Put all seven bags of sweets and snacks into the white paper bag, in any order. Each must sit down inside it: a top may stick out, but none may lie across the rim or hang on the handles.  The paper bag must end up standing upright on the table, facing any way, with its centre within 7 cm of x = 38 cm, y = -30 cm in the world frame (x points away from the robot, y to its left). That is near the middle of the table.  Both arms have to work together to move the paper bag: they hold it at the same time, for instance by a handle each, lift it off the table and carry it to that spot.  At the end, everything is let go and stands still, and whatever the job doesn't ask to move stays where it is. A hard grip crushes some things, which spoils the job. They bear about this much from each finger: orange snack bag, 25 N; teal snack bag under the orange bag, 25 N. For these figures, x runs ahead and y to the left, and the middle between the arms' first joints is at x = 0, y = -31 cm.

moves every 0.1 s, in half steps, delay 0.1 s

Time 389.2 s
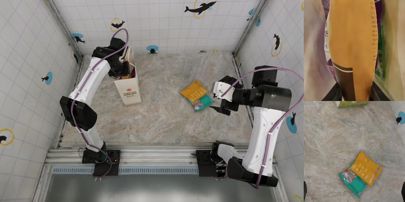C561 R558651341447569550527458587095 L456678394505593537599492507026

L504494505
L504494505
L504494505
L504496505
L504496505
L503496503
L503496503
L503496503
L503496503501500497507
L503496503
L501496504
L501496504
L501496504
L501496504
L501496504
L503496503502500499519
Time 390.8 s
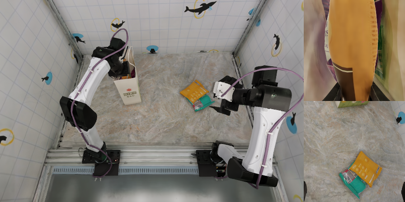C561 R558651341447569550527458587095 L456678394505593537599492507025

L503496503502500499519
L503498501502500499510
hold
hold
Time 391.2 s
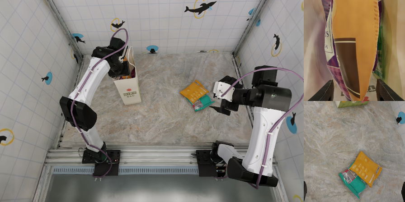C561 R558651341447569550527458587095 L456678394505593538599492507043

hold
L499474492507498502500
L496450484514498503500
L494424479519496506500
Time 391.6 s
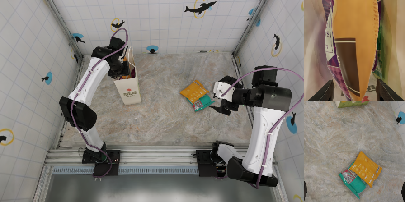C561 R558651341447569550527458587095 L456676394505592540599491507043

L494412477522496507500
L499412473520494510500
L499422467517492511500
L500426458516488514500
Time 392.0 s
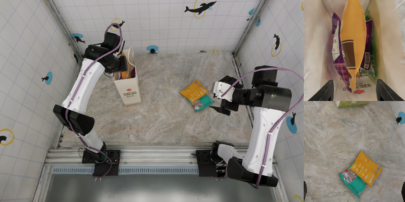C561 R558651341447569550527458587095 L456659391503584553599491507043

L501426449516486515500
L506426434519480519500
L508428423522476520500
L498456441514478516500
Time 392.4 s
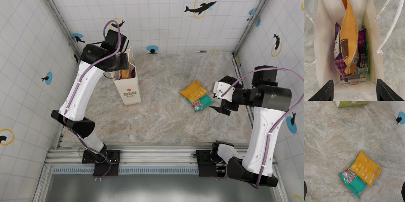C561 R558651341447569550527458587095 L461645383498577564599495510043

L484484467505480513500
L473506491500482511500
L481512500497488510500
L488512502496492508500
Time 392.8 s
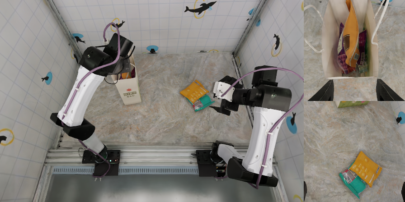C561 R558651341447569550527458587095 L460641378493575566599497515043

L492512503496494508500
L495512504498494505500
L499510504
L502510506
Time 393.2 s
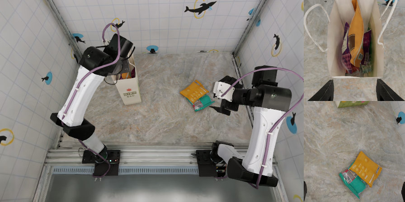C561 R558651341447569550527458587095 L459642378489574566598498518043

L504510505
L506510504
L506510504
L503506501
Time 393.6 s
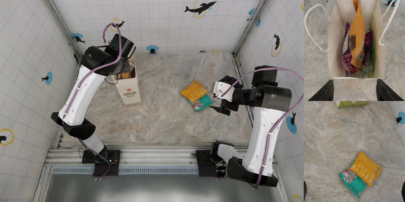C561 R558651341447569550527458587095 L459643378488575565598499519043

hold
hold
L528518501497500492500
L554534502496500484500
L574546505498498477500
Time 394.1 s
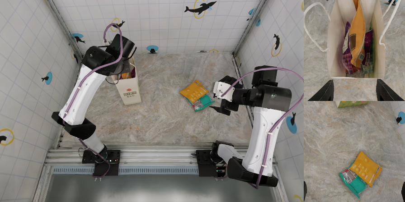C561 R558651341447569550527458587095 L460645378488576564598499520043

L568534507500500477500
L575528509502498471500
L583528511505498466500
L594542508502498463500
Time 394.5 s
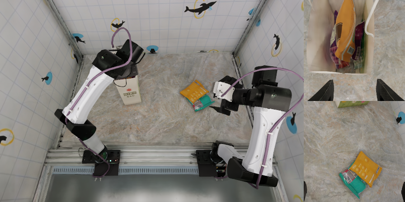C561 R558651341447569550527458587095 L468652378492578563597493521043

L579530508501500468500
L580524509502498465500
L584528510504498464500
L596544508502498463500
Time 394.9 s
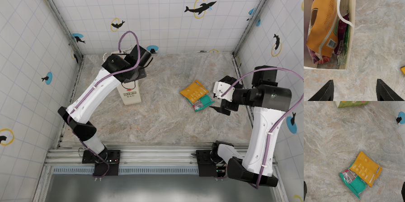C561 R558651341447569550527458587095 L478658379499578562596482524043

L581532507501500468500
L582528509502500465500
L586534509502500463500
L596546506501500461500
